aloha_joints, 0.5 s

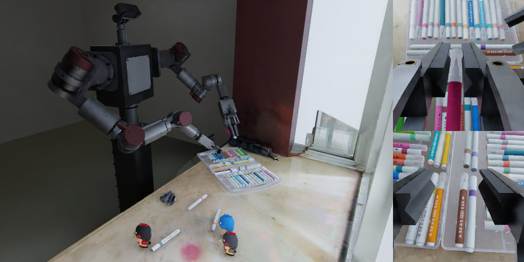R joints 142 -92 -135 -66 23 55 18, 449 67 106, 53 54 -65, 71 -70 0, 44. L joints 52 65 -47 -102 -37 69 -15, 481 187 179, 42 -50 -75, -77 -63 -1, 11. Camera 744 -1148 687, -32 88 -34, 94 34 0
[0.903, 1.140, -0.825, -1.786, -0.648, 1.196, -0.255, 0.14, 2.474, -1.610, -2.352, -1.154, 0.394, 0.954, 0.308, 0.53]

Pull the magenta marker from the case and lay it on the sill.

[0.908, 1.138, -0.825, -1.784, -0.648, 1.194, -0.254, 0.00, 2.473, -1.610, -2.284, -1.136, 0.357, 1.020, 0.464, 0.55]
